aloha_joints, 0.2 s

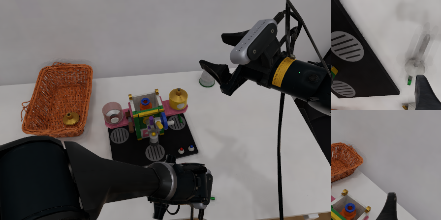R joints 7 80 -37 -52 -38 16, 380 -152 382, 77 59 -24, 64 -69 34, 67. L joints -68 133 -78 34 50 11, 221 -9 86, 34 23 -91, -91 33 -26, 23. Camera 8 -5 695, 60 -7 -80, -11 -99 0
[-1.183, 2.323, -1.370, 0.596, 0.880, 0.199, 0.23, 0.125, 1.404, -0.652, -0.904, -0.663, 0.278, 0.68]

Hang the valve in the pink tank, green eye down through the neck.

[-1.181, 2.337, -1.363, 0.604, 0.869, 0.213, 0.23, 0.125, 1.404, -0.652, -0.904, -0.663, 0.278, 0.67]
